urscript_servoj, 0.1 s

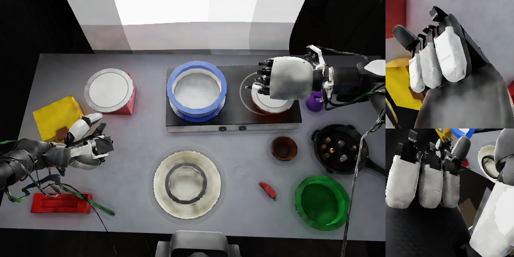R joints -20 -66 102 -82 77 -22, 516 -167 208, -10 32 -94, -2 -95 -32, 36, tips 44 103 67, 46 40 73, 26 75 5, 39 74 -10, 51 73 -28. L joints 48 -43 64 -28 27 -94, 462 289 109, 97 -15 -20, -20 -4 -98, 23, tips 19 -97 76, 19 -47 77, 18 -73 13, 35 -73 3, 51 -72 -7. Camera 150 -8 870, 36 4 -93, 2 -100 -4
servoj([-0.3576, -1.1502, 1.7801, -1.4364, 1.3444, -0.3864]) # right
rq_move(160) # right
set_thumb([0.044, 0.103, 0.067]) # right
set_index([0.046, 0.040, 0.073]) # right
set_middle([0.026, 0.075, 0.005]) # right
set_ring([0.039, 0.074, -0.010]) # right
set_little([0.051, 0.073, -0.028]) # right
servoj([0.8443, -0.7487, 1.1096, -0.4900, 0.4742, -1.6454]) # left
rq_move(192) # left
set_thumb([0.019, -0.097, 0.076]) # left
set_index([0.019, -0.047, 0.077]) # left
set_middle([0.018, -0.073, 0.013]) # left
set_ring([0.035, -0.073, 0.003]) # left
set_little([0.051, -0.072, -0.007]) # left

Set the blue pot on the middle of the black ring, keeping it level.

servoj([-0.3659, -1.1874, 1.7219, -1.4416, 1.2301, -0.4718]) # right
rq_move(144) # right
set_thumb([0.044, 0.102, 0.067]) # right
set_index([0.046, 0.041, 0.073]) # right
servoj([0.7546, -0.7122, 1.0800, -0.5158, 0.5878, -1.6780]) # left
rq_move(168) # left
set_index([0.019, -0.046, 0.077]) # left
